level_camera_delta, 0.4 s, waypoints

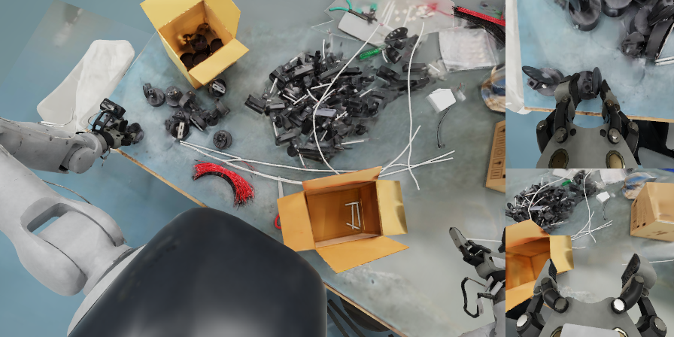R 529 688 -17, 14 59 80, 99 -2 -16, 121. L -426 960 320, 29 79 54, 88 0 -48, 35. Camera 1017, 0 98 19, 100 0 0

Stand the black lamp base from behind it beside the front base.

L500501502501500500523
